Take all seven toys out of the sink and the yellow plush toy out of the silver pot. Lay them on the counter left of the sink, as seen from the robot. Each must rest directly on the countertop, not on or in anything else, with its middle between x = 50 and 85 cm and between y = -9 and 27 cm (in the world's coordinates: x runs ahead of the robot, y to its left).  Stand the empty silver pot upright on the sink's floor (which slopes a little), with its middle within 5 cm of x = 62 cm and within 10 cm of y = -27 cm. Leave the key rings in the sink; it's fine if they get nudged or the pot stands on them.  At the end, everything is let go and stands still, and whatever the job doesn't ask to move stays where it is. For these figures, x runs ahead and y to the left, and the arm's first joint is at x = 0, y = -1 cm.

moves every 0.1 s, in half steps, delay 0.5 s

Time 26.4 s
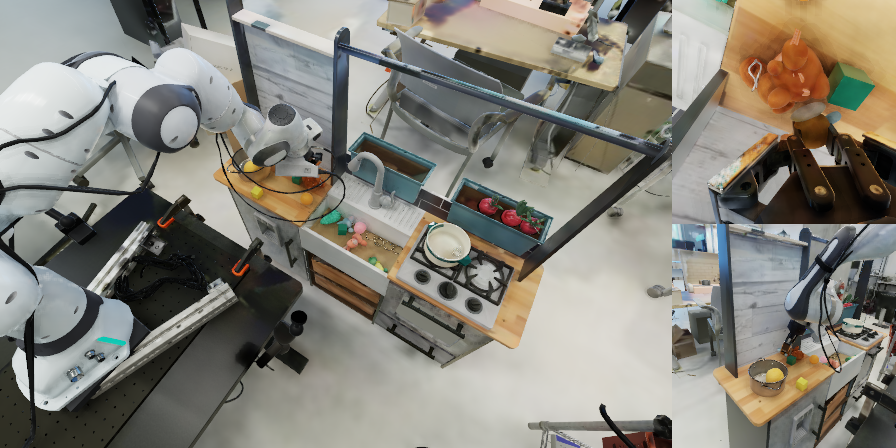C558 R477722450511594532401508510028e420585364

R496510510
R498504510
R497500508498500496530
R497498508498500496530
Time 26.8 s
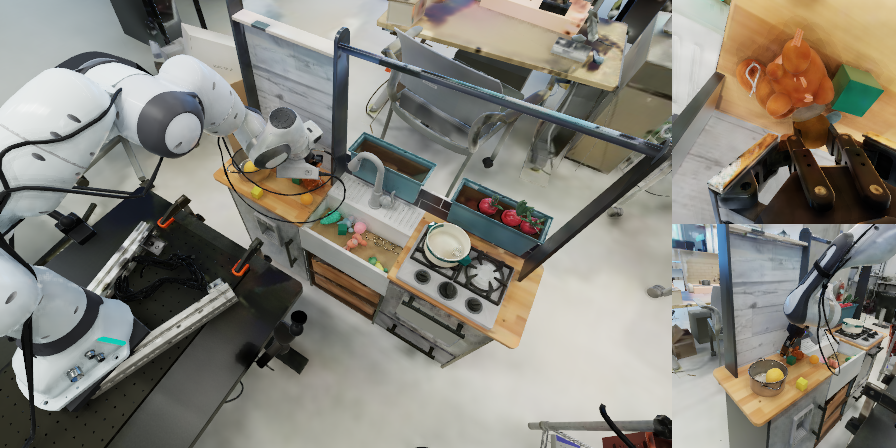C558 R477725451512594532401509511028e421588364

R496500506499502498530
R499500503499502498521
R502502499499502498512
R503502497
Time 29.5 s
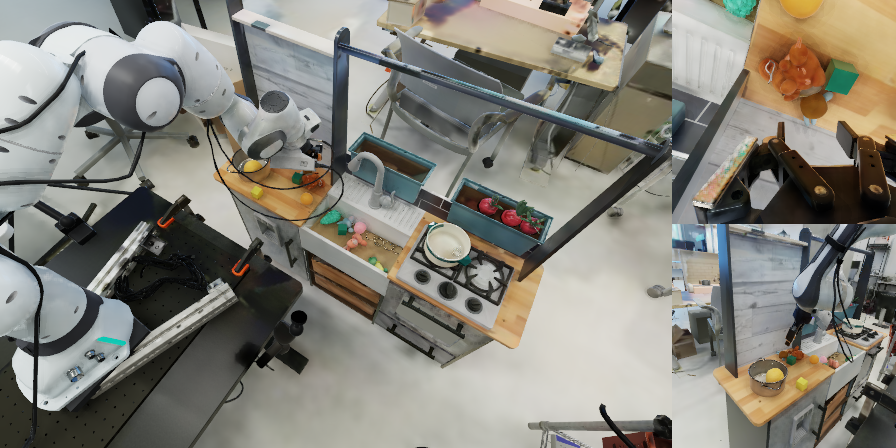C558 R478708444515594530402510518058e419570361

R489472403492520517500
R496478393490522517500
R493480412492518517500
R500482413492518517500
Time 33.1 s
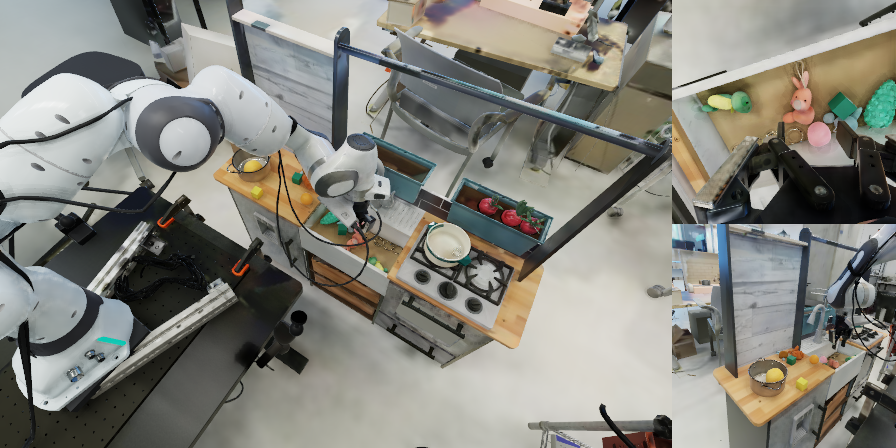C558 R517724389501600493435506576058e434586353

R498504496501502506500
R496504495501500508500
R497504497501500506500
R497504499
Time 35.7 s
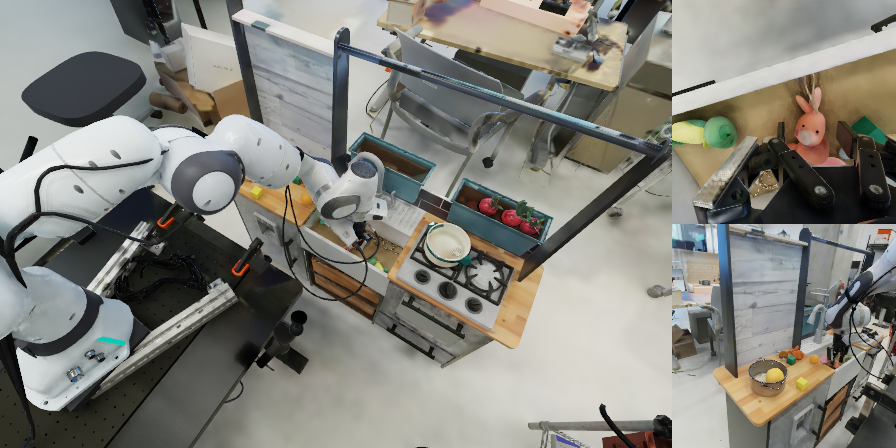C558 R516747386496600491434504575058e437607349

R504502505500502500460
R502502504500502500460
R501502502499502498466
R501502502499502498475
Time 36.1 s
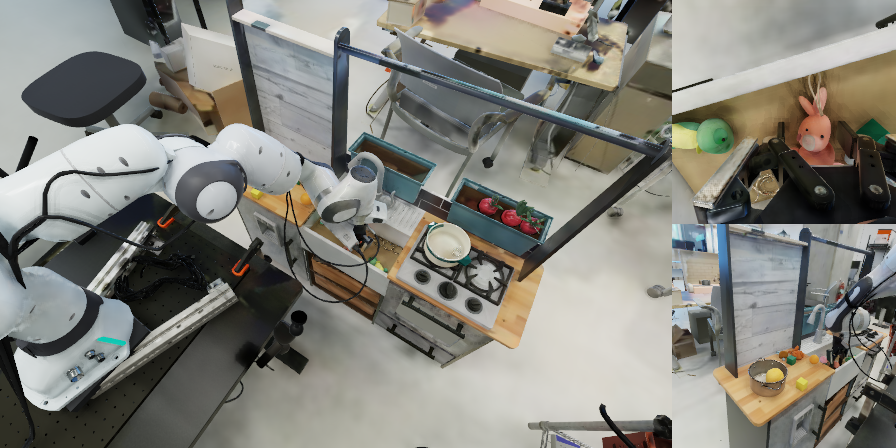C558 R517750386497600492434504575056e437611347

R500502500499502498478
R501500502499500498478
R500500500499500498478
hold
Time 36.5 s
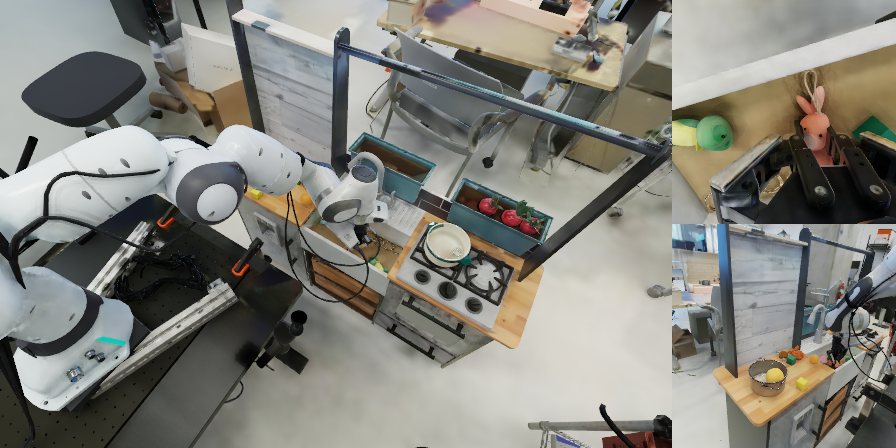C558 R517750387497600492434504575021e438612347

hold
hold
hold
R500472504
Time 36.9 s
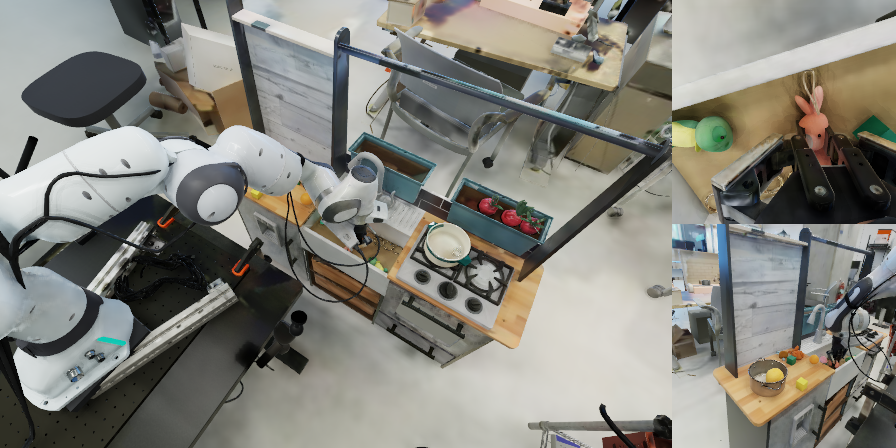C558 R517751387497600492434504575021e438612347

R498446510
R494400518
R489360520
R484340518
R477334512496502506490
R471378493494502507490
R467424479495502509490
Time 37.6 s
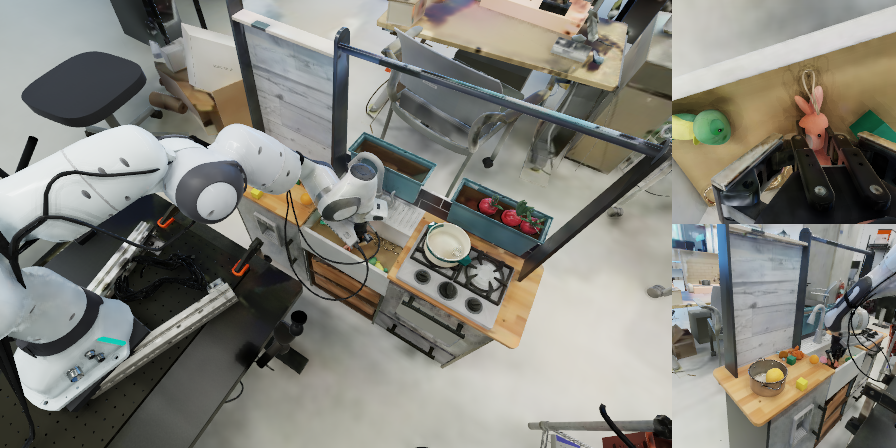C558 R518749389499600493434504575021e437610348

R468464470494502507490
R471486469494500507490
R476490475496500506490
R481488482
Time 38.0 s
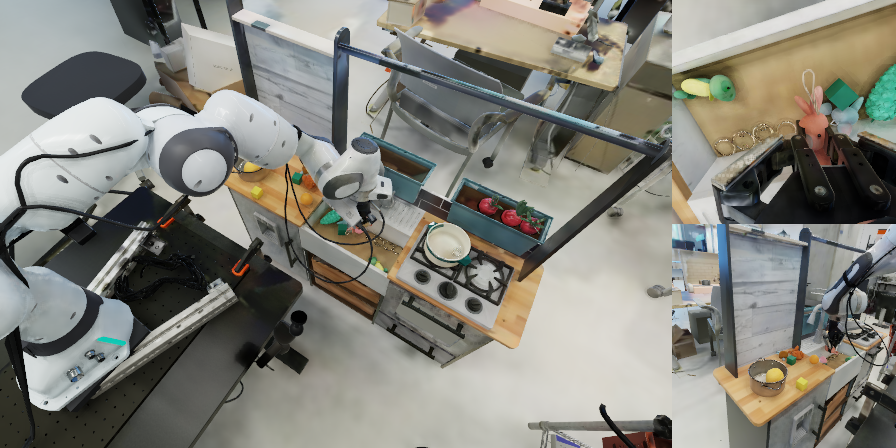C558 R520729396501600494434505575021e436596351

R486484487
R490486491
R493490494
R496496495
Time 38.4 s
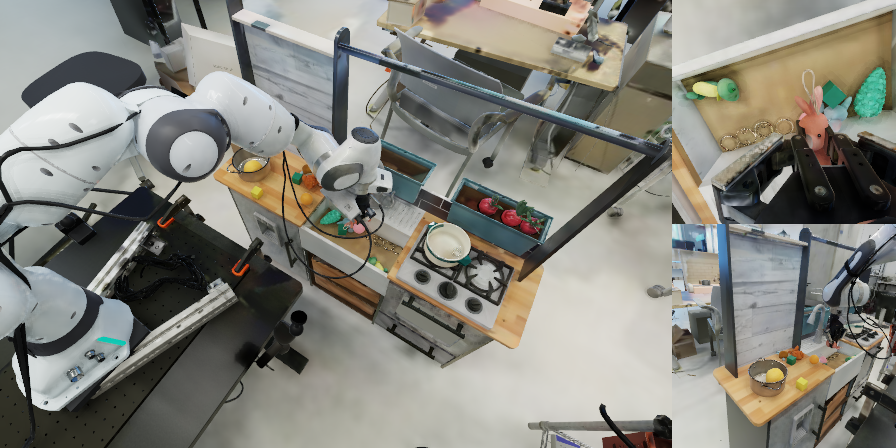C558 R518724395499600493434504575021e435589352

hold
R500504500
R503504501
R503504503
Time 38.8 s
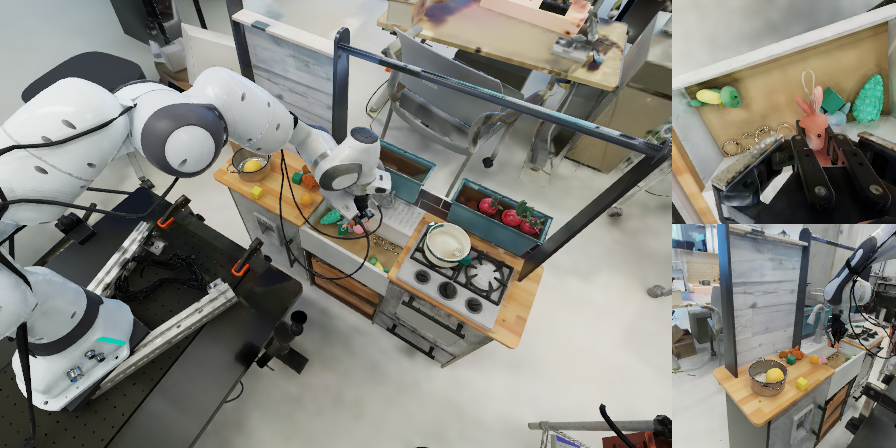C558 R516722393498600493435504576021e435586352

R503504503
R503504503
R503504503
R503504503
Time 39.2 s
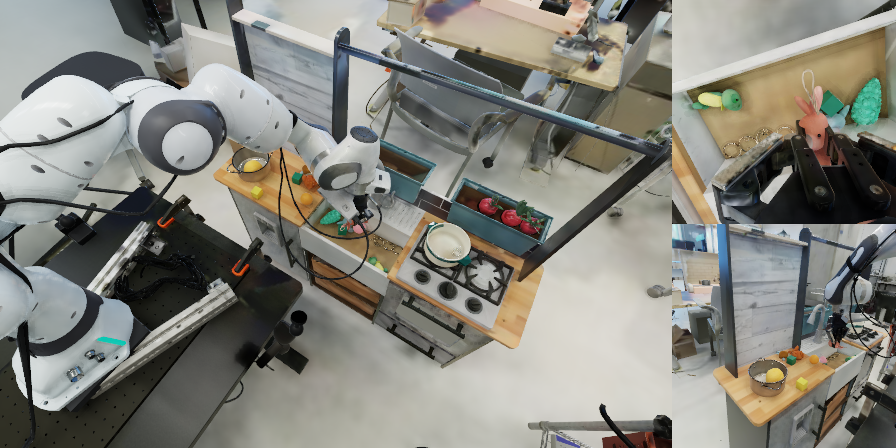C558 R516722393497600492435504575021e435585352

R503504503
R485478500501506497490
R466452497501512497490
R437448501501526493490
R412448503501538493490
R403458502503540492490
R395470504502546490490
R394478502504552490490
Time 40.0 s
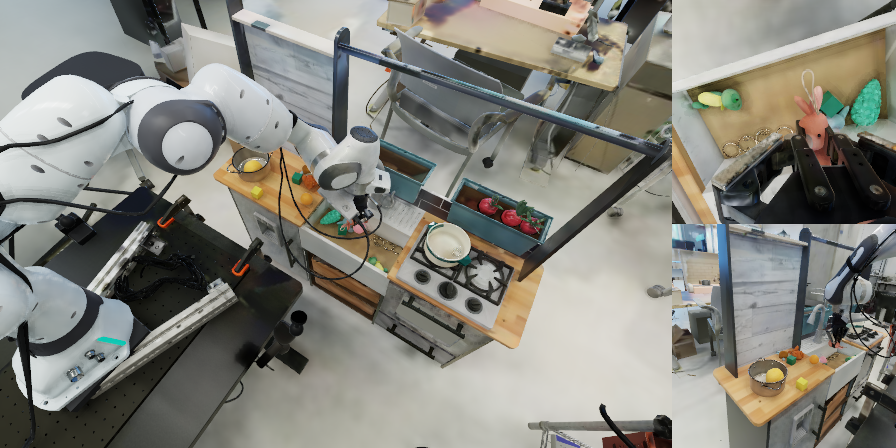C558 R515722392497600492434504575021e434584352

R418482496502544490490
R418484500502546490490
R416484503504552490490
R411484510506558489490
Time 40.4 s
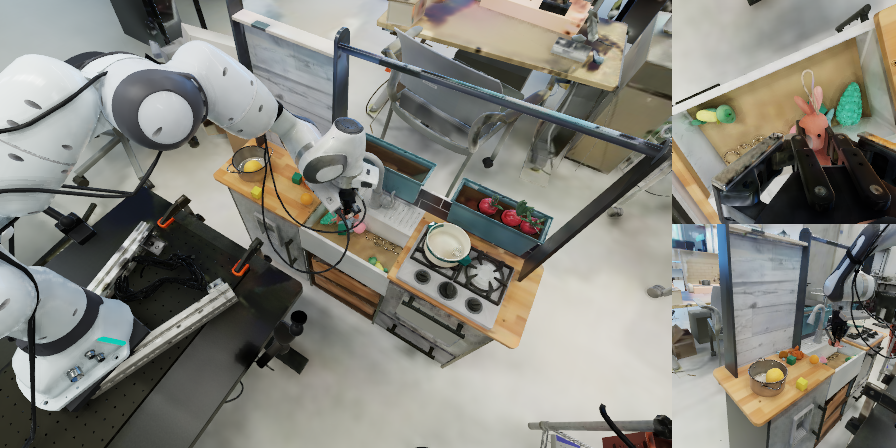C558 R506717395499600492444506583021e429576355

R404484515508560488490
R402484520507562486490
R401484523507562486490
R403484526508562488490
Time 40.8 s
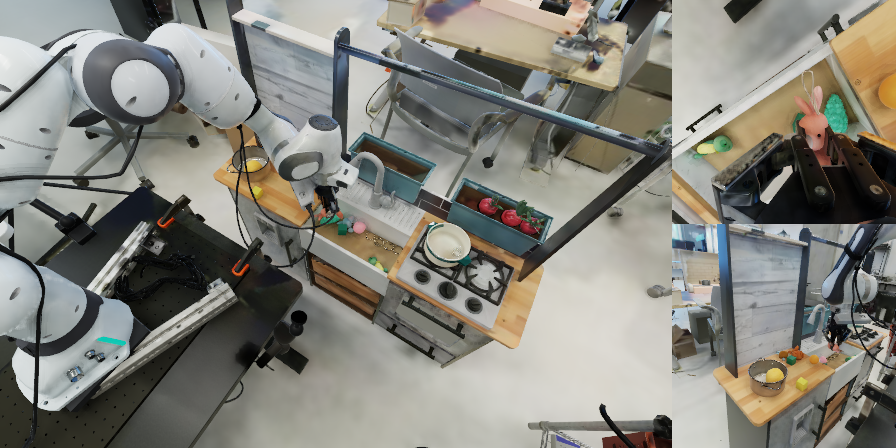C558 R494716396501600493462507592021e421569360

R406486529508560488490
R428486520507548491490
R437494525507542491490
R443500529508540492490
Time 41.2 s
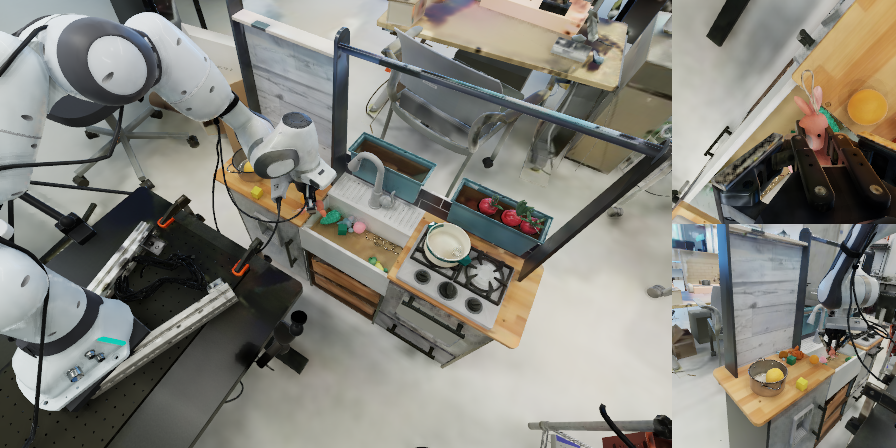C558 R479716401505600494492506600021e410566364

R448504531508538492490
R463518525506530493490
R479530518503520492490
R495540509501516493490
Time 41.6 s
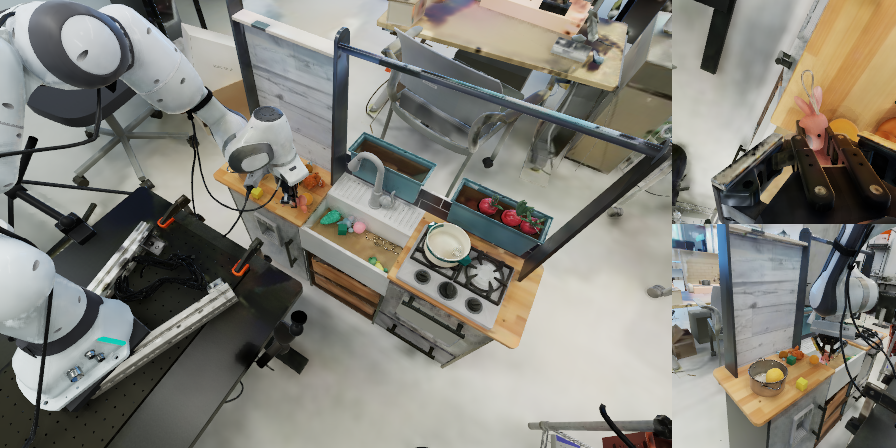C558 R467716406508600495513504599021e401564368

R505538507502512495490
R508536508504510494490
R508532509505510496490
R505530511505508496490
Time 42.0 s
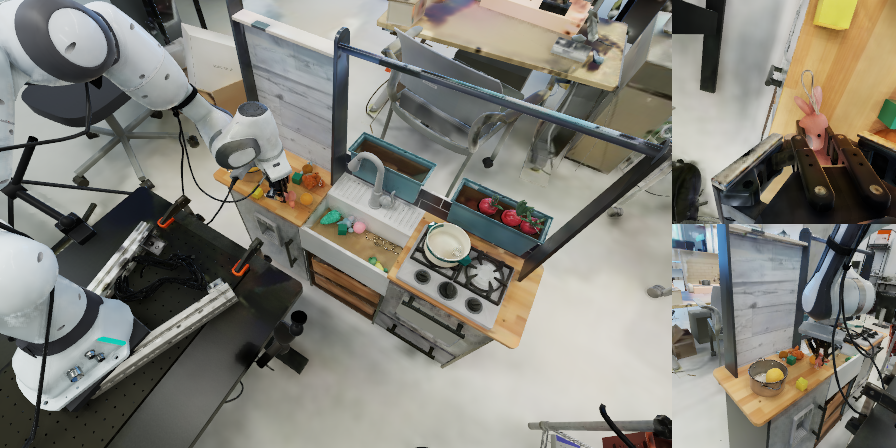C558 R459717412508600496527501596021e395565370

R503528512506508498490
R501528513506508498490
R501530513506508498490
R503526512506508498490
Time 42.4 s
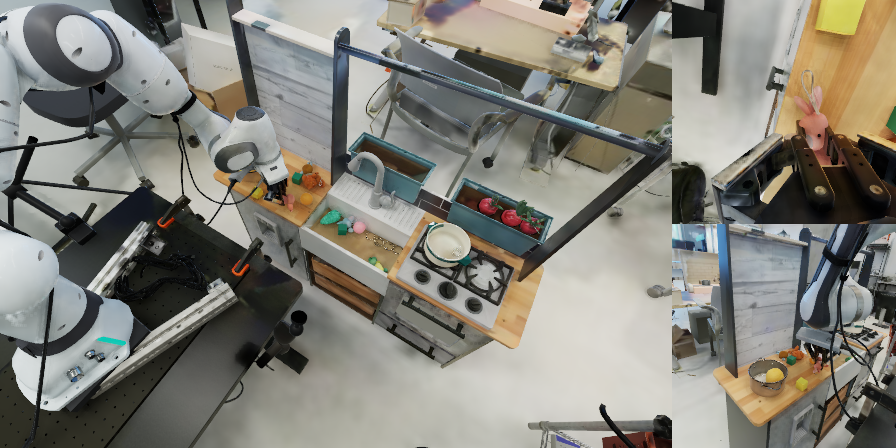C558 R458721411510599495529502596021e394569371

R503520512506510498490
R503516512506510498490
R502512510506508498533
R502510510506508499533
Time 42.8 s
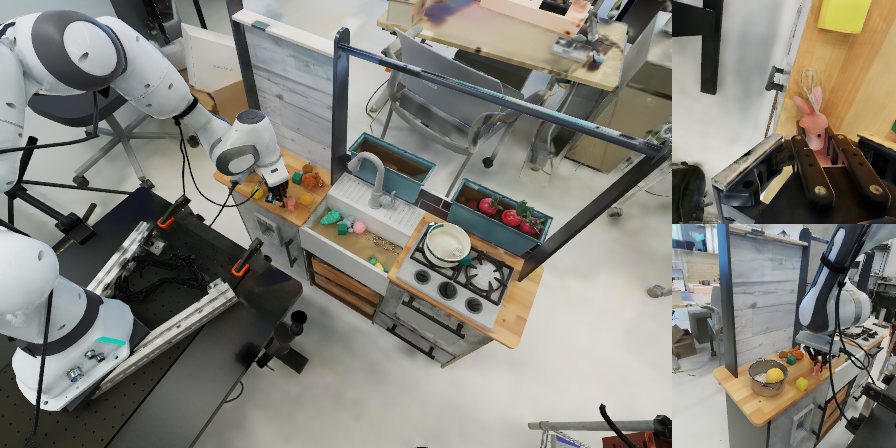C558 R458724411510599494529503596021e394571372

R501510508506508499532
R501510506506508499523
R502506504504504498514
R501504502
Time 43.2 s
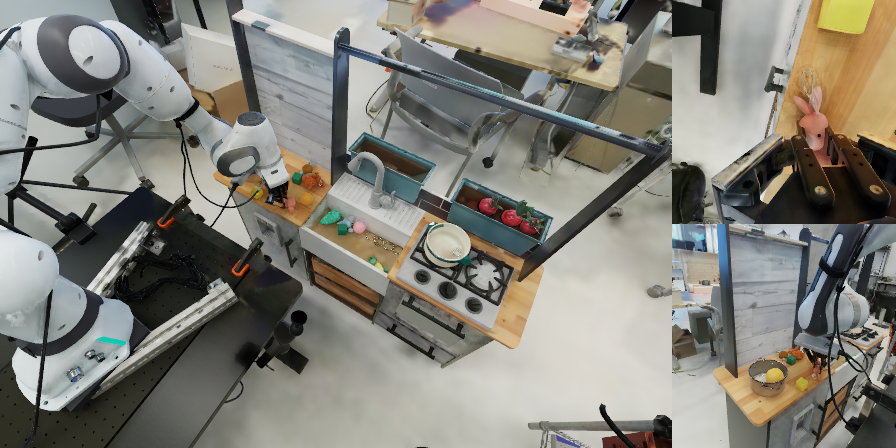C558 R458725412510599494529503596022e394573373

hold
hold
hold
hold
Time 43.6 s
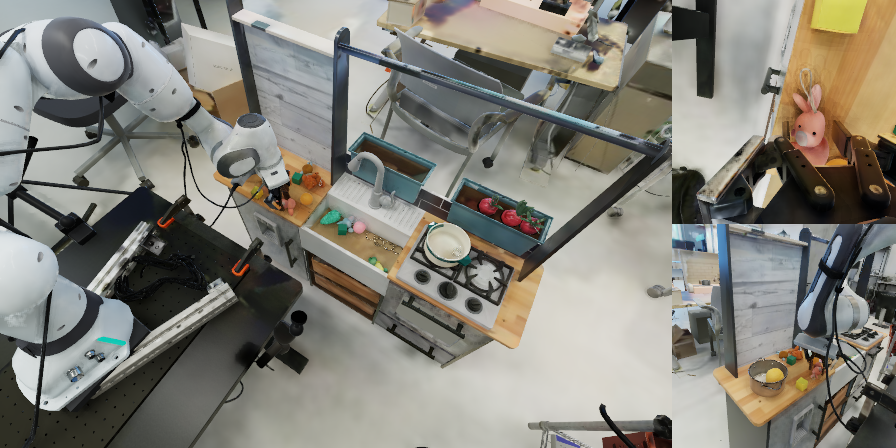C558 R459726413511599496532500595052e395573373

hold
hold
hold
hold
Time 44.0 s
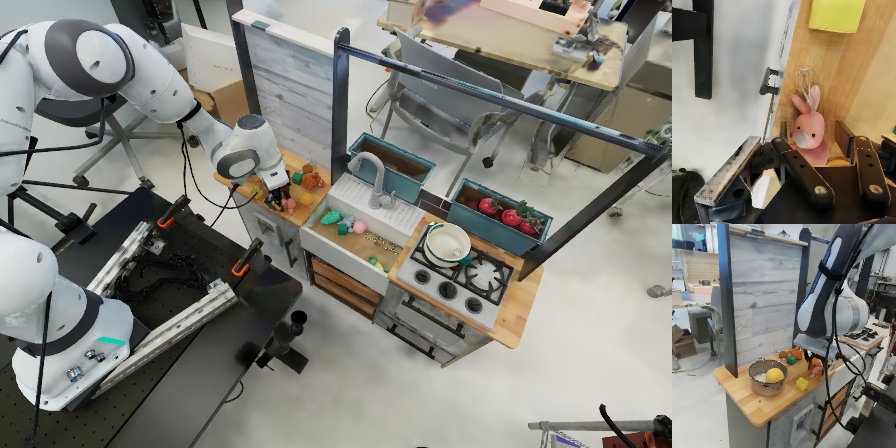C558 R459727413511599497532499595054e395573372

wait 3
R502466499
R502434499
R516410491500486504500
R524396481499472507500
R532412467497458512500
R540432457498448516500
R541454454499444518500
R538470458501442517500
R533478464501440517500
R528480473502438514500
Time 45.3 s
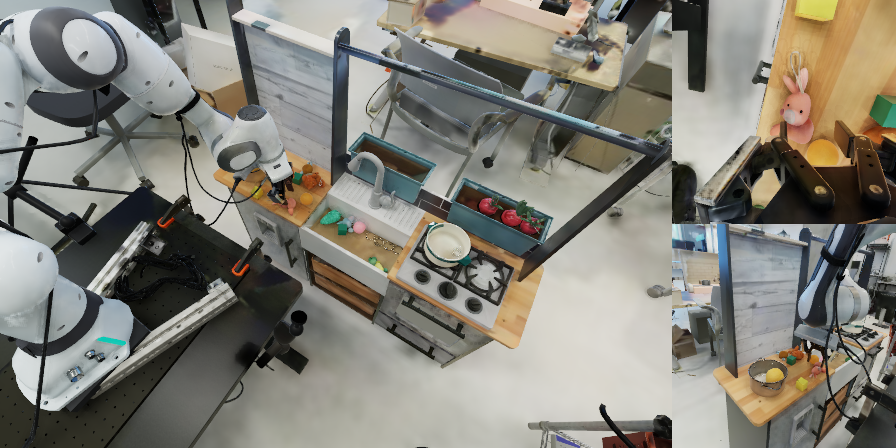C558 R464717415512599500524497597054e397567370

R526482480504438514500
R528484484504438514500
R530486485503438512500
R532486484504436509500
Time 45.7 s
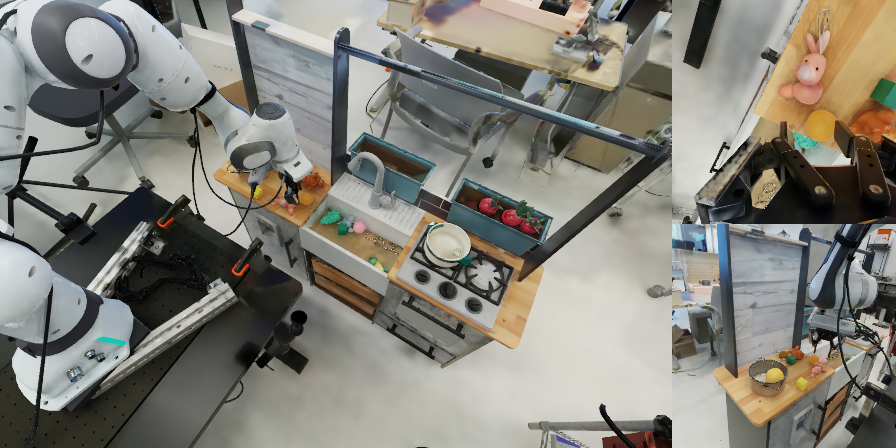C558 R473713409506600503499497600054e408562364

R532488484505436507500
R532488484507436506500
R532490482508438503500
R532490484507438501500
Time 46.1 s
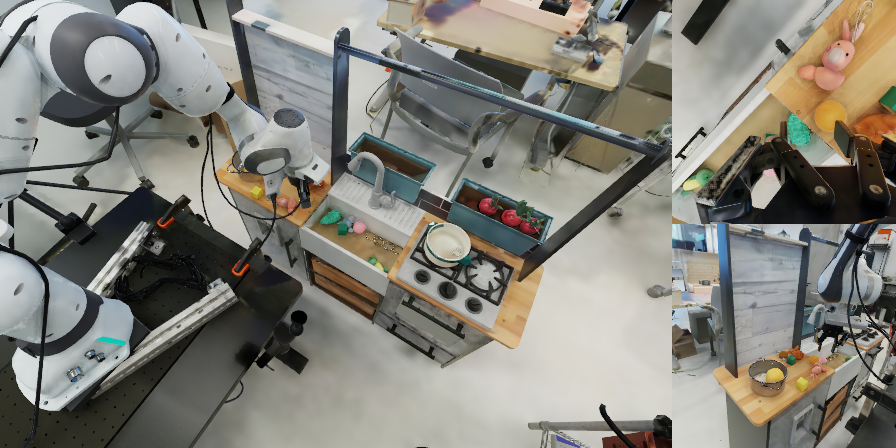C558 R478712406501600506475495597054e416561358

R534492483506438498500
R534494483504438494500
R534500483505438491500
R537504484507438491500
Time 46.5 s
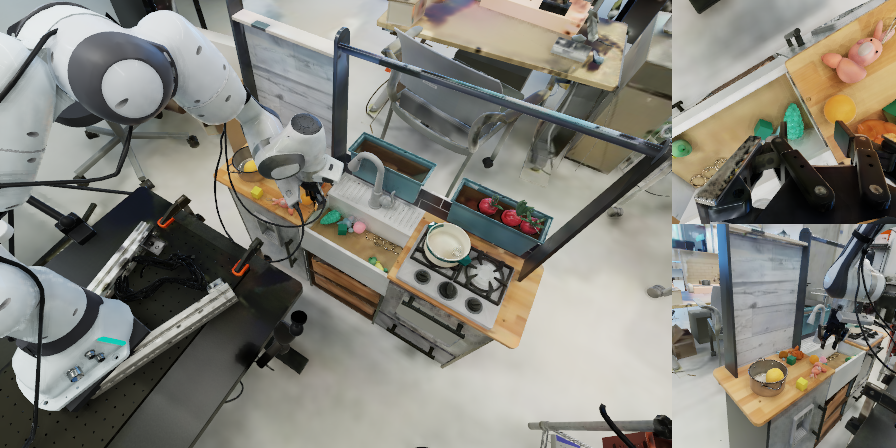C558 R484712404498600509448491585054e424561352

R541514485506438489500
R543522484507438486500
R546532485506440484500
R545540487506440484500
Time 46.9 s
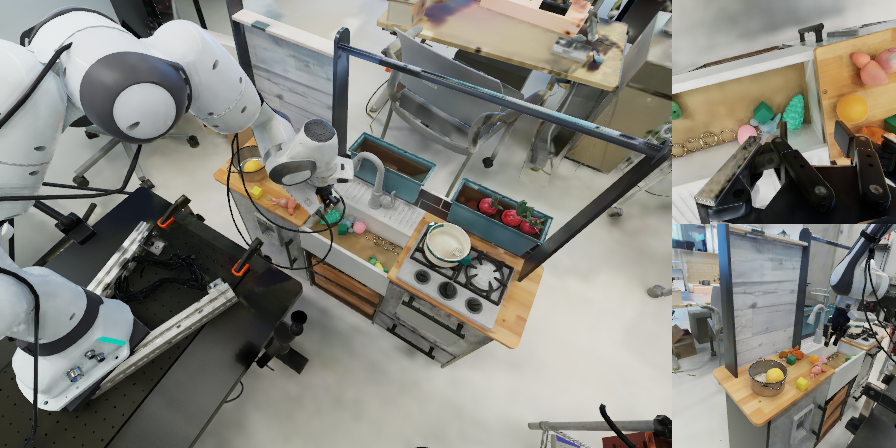C558 R491710401497599513425489565054e431561346

R545550489506440484500
R543552493506442484500
R533546497505454487500
R527544502504466490500
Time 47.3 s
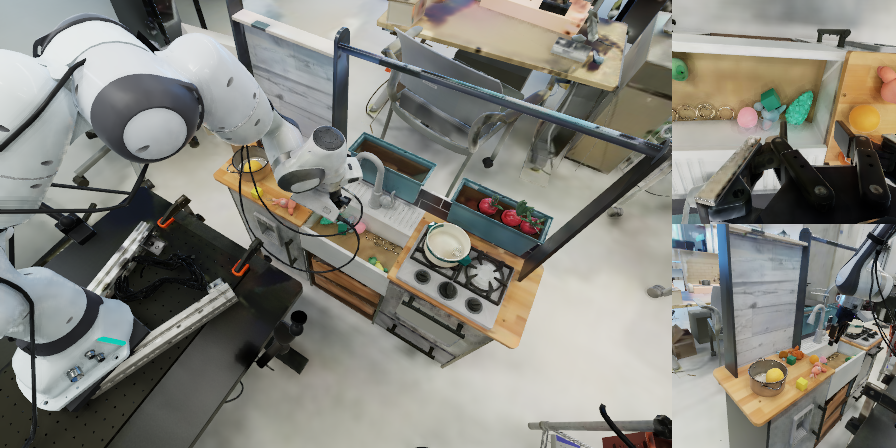C558 R497711399498599516411491544054e436563341

R520540507501476493500
R515536511501480493500
R513534510500484496500
R510530509500486496500
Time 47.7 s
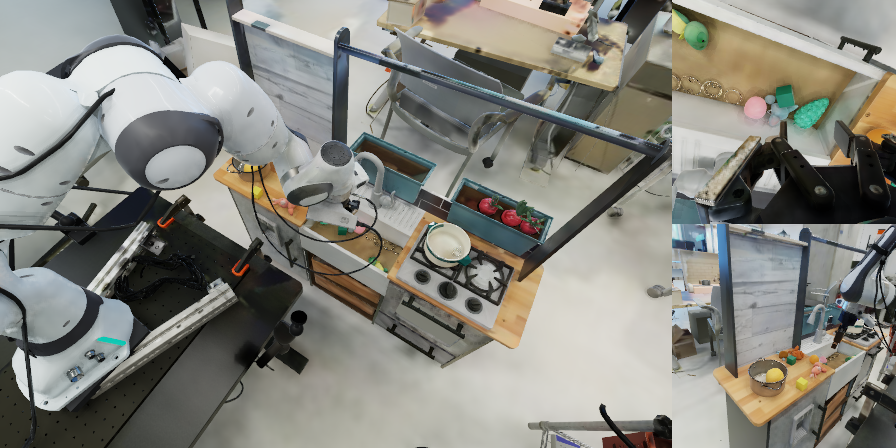C558 R503717396501598520402498517054e442569336

R511528506500486496500
R511526506500486496500
R510526504500486496500
R510524504498488496500
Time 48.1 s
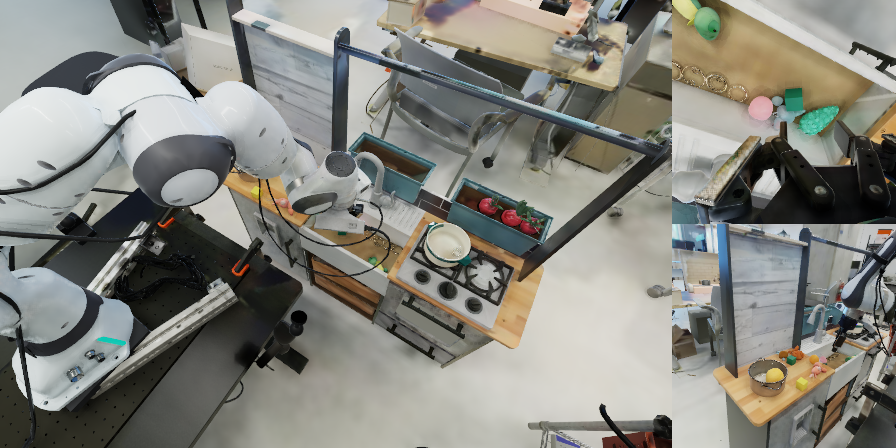C558 R505722396502598521401500511054e445574335

R506518504498488496500
R504512505499490498500
R503510503499490498500
R502508504499490498500
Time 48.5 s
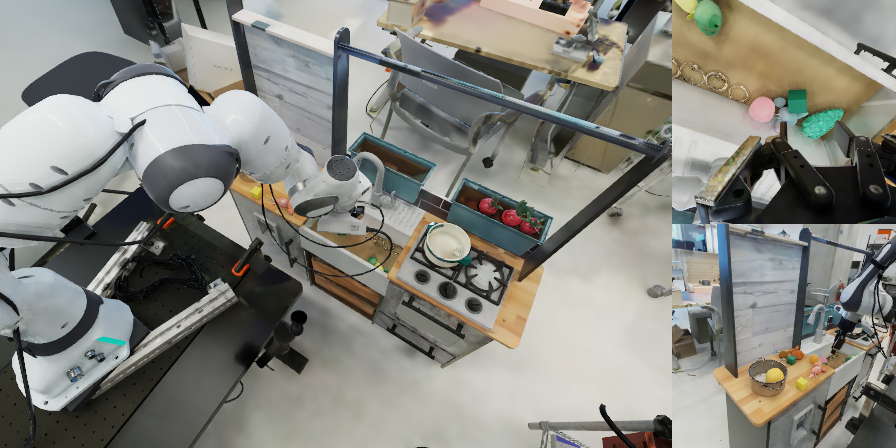C558 R507725396502598522400500508054e446577335

R502506504499490498500
R499506503499492498500
R498504501
hold
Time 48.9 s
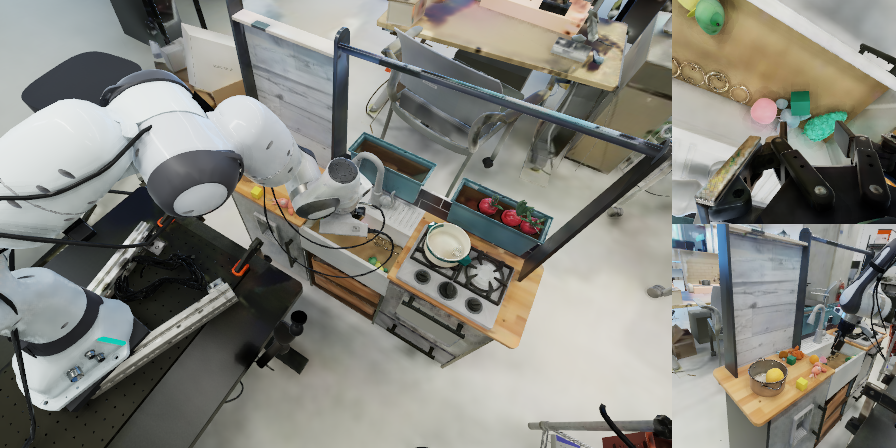C558 R507726396502598522400501507054e446579335

hold
hold
hold
R503526507497500503500
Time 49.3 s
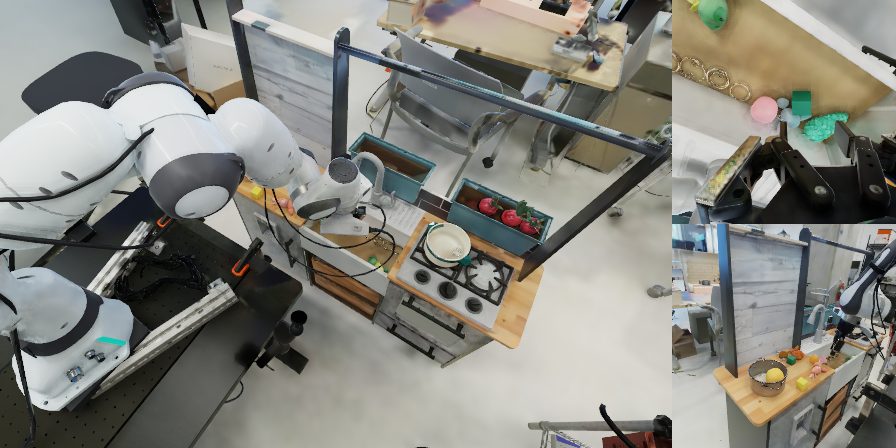C558 R508727397503598522400502504054e446580335

R505552513497500508500
R505578517494502511500
R505596522492502512500
R505578522493502509500
R507570521495502504500
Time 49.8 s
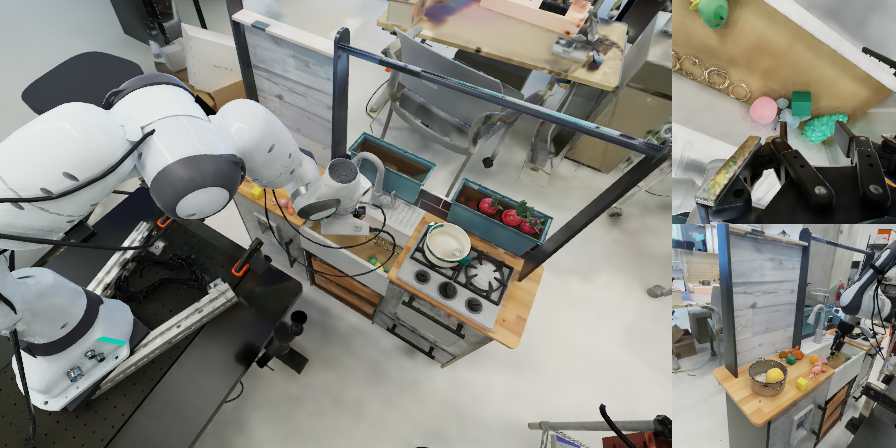C558 R508728397503598522400502503054e447581335

R508562518494504501500
R506554515496504500500
R505548513496504500500
R504540509494504501500
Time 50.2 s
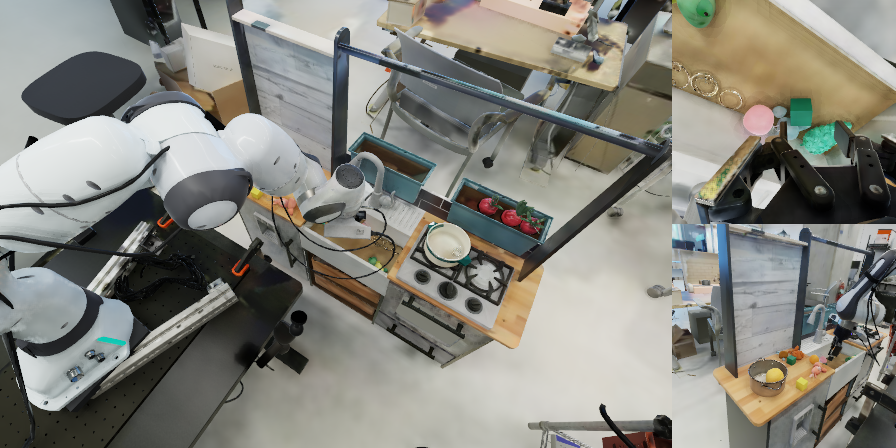C558 R507736398497598520400497502054e447589336

R504532509494504501500
R505520507494504501500
R504512505494504501500
R503506503494504501460
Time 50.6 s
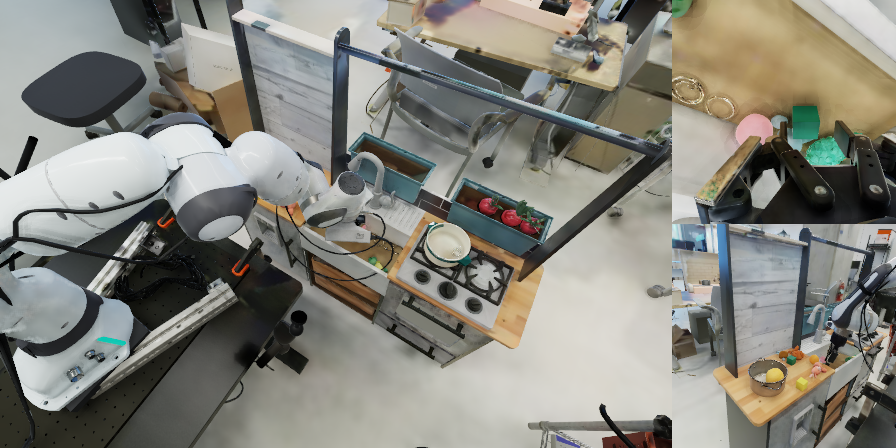C558 R507745400496598521400495502054e447599337

R503504501494504501460
R501502502494504501460
R500502500494504501460
R498502501494502501470
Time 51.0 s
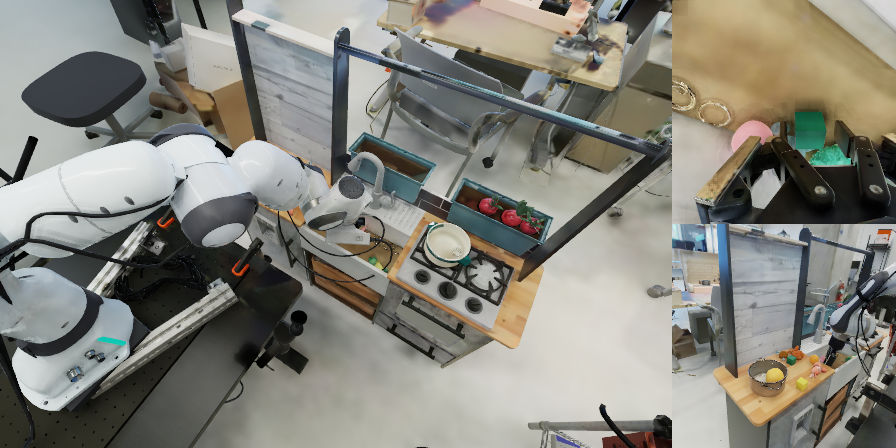C558 R507750401496598521400495502054e446605337

R498502501496502500470
R499502498497502499470
hold
R498502496
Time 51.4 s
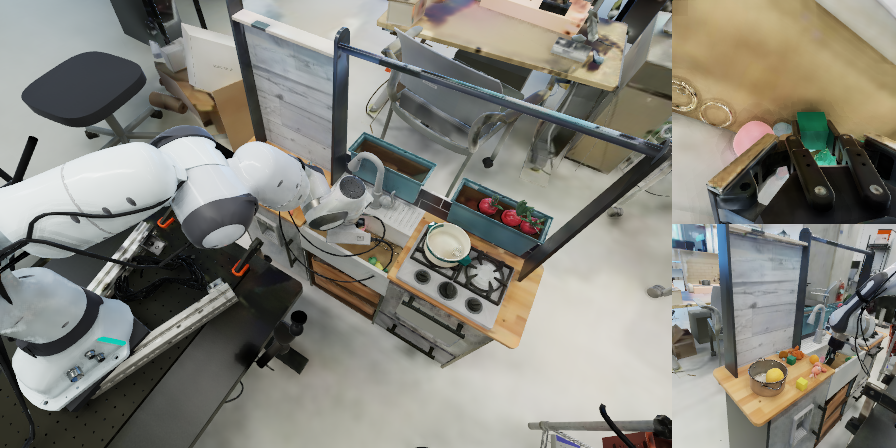C558 R508750401496598520400495502030e446606338

hold
hold
R497476499
R494448501
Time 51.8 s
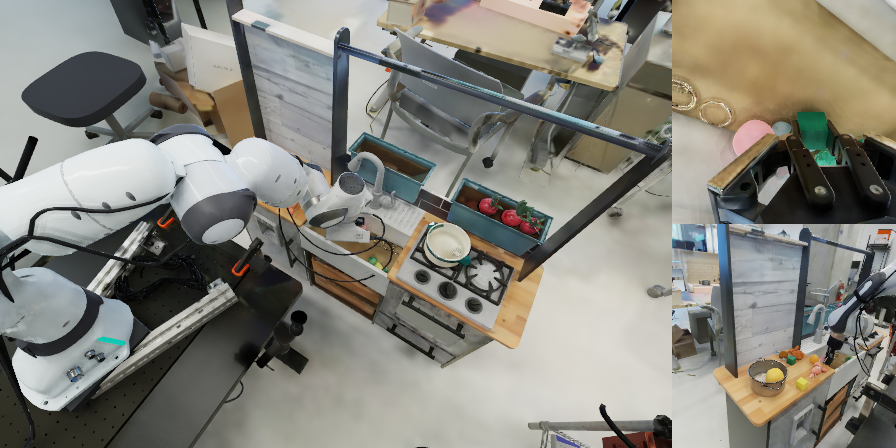C558 R508750402496598518400495504030e445606339

R487402505
R480360509
R473336507
R465328504
R461370495
R458416488
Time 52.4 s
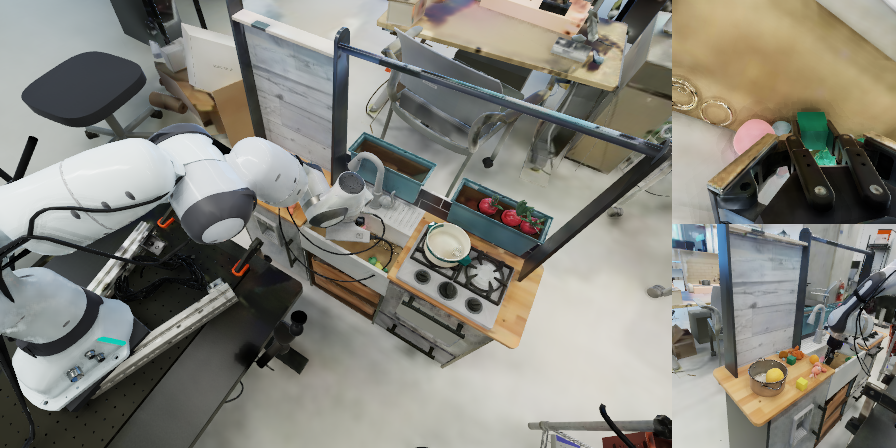C558 R508748402497598518400496504030e445602339

R461456484
R465478484
R472482490
R480480493
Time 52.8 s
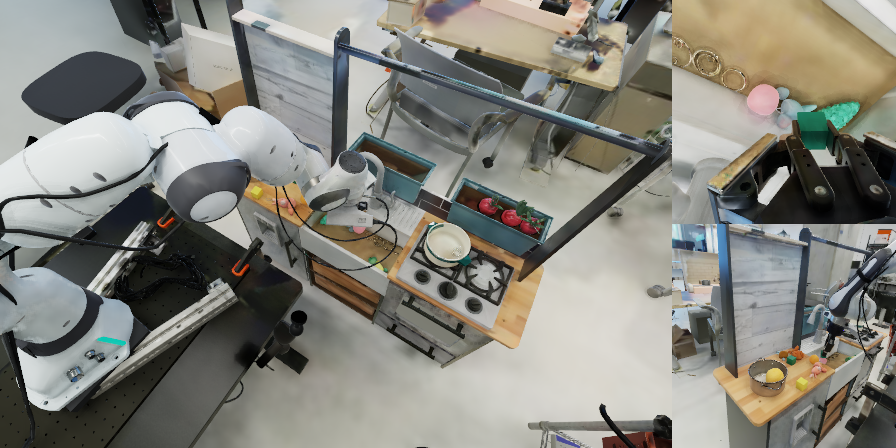C558 R509730406498598519400497504030e445589340

R485478496
R488484497
R490492498
R493500499
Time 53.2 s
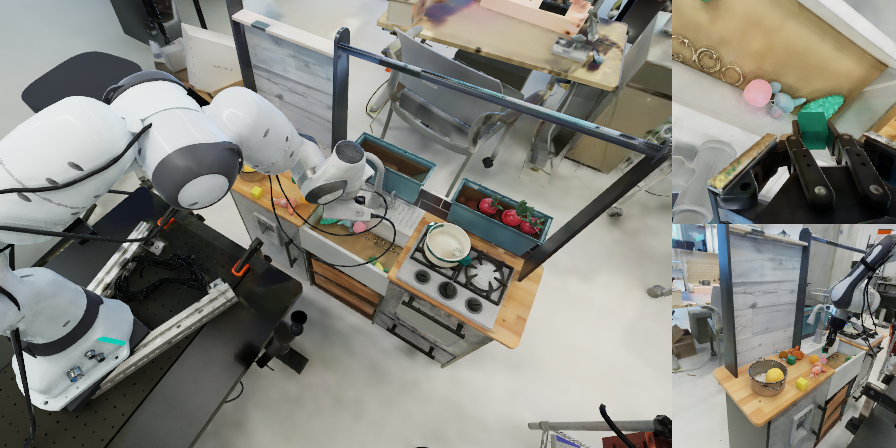C558 R507725404497598518400496504030e444581339

R496504502
R501506502
R503504503
R504504505
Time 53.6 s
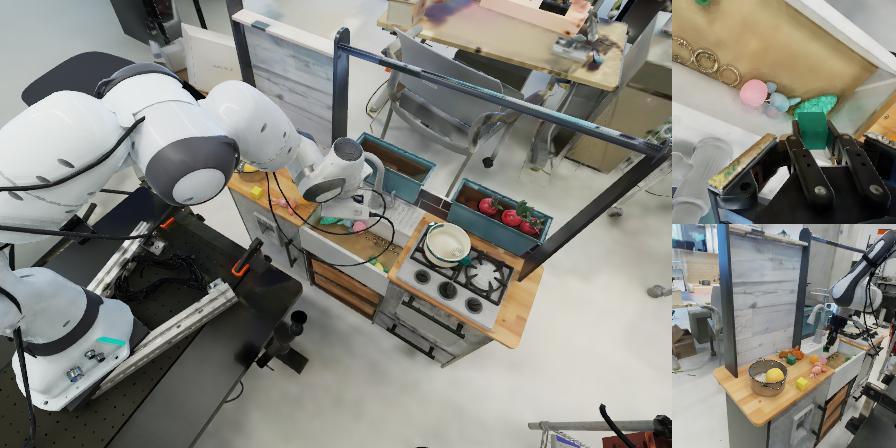C558 R505722404497598517400496504030e444578339

R504504505
R504504505
R503504503
R503504503
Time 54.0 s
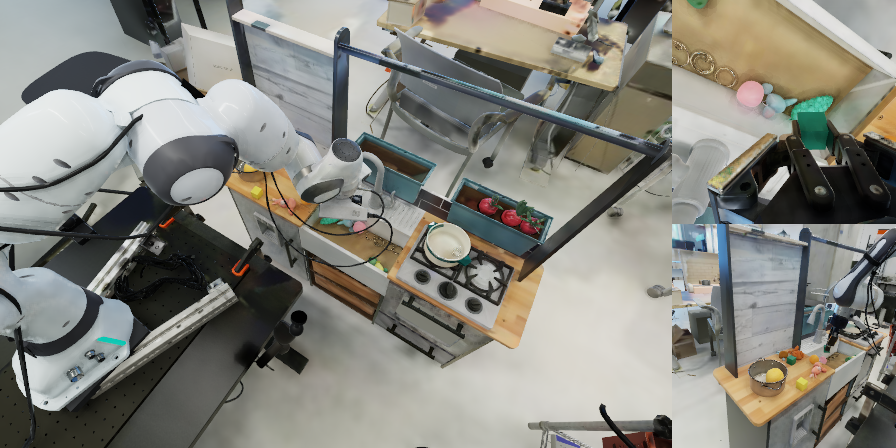C558 R504722403496598518400495504030e444576338

R503504503
R503472503500502500490
R503440503499504498490
R502396504498512494490
R496358500494520492490
R462346503491528489490
R434346502488532488490
R407382505488532488490
R394416506488532488490
R393444504490530487490
R423466492492524491490
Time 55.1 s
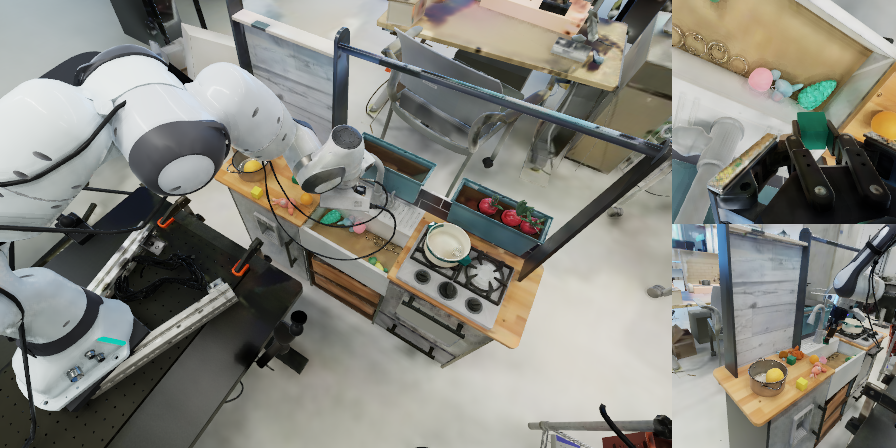C558 R507710406501598519400499510030e441569339

R428476494493524490490
R430480495495526489490
R423480503495530487490
R435480501495522489490
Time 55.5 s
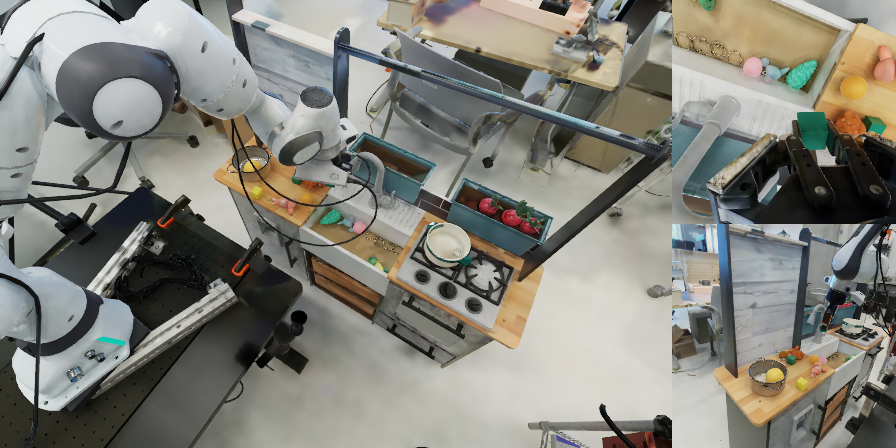C558 R494693413510598514403506525030e427554344

R430480508497522488490
R430482508496526486490
R423482509498530486490
R439484504497524488490
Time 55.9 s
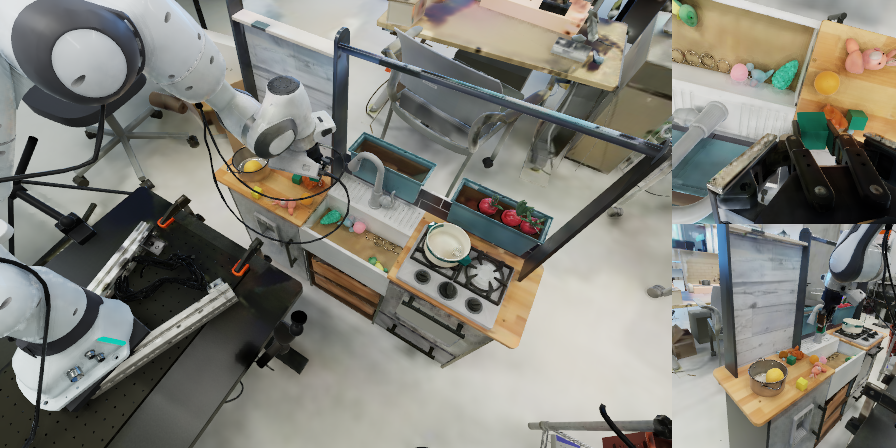C558 R485692415515598511407510535030e418549350

R436484508500524489490
R437486510502526488490
R432488514501530487490
R445492508502524488490
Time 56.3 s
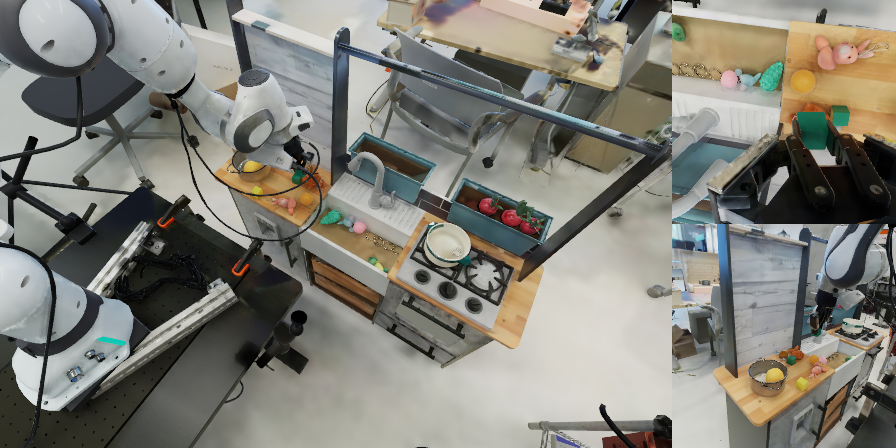C558 R472691420522597508413516547030e405548356

R442494512502524490490
R440498513503526492490
R435496517503530492490
R450498510501526493490
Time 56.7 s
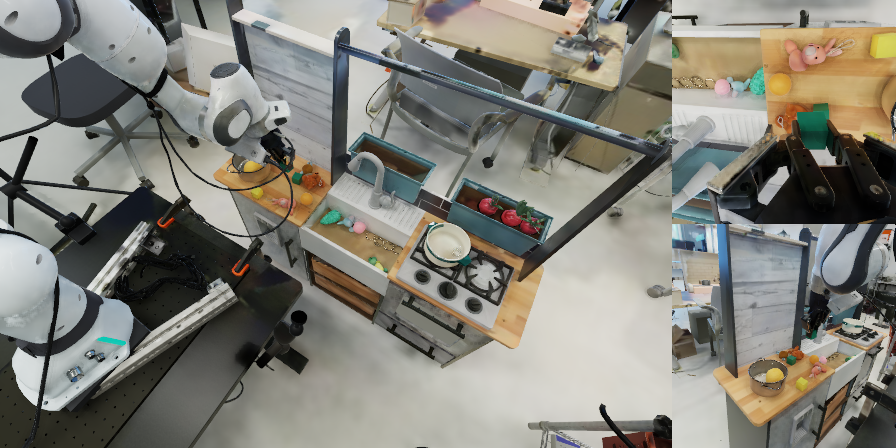C558 R463690424527596506419519555030e394547360

R443498514503526497490
R440498517506528498490
R432496520506532499490
R449496513504526498490
